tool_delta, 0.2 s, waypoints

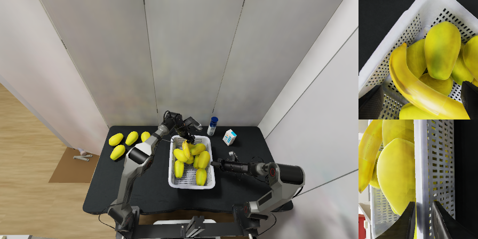R 227 873 391, -77 52 36, 55 83 -2, 14. L 73 787 519, 37 93 9, 58 -15 -80, 82. Camera 977, 2 76 64, 100 -3 0

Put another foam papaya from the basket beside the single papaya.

R500503500499500500491 L515517504498502510501
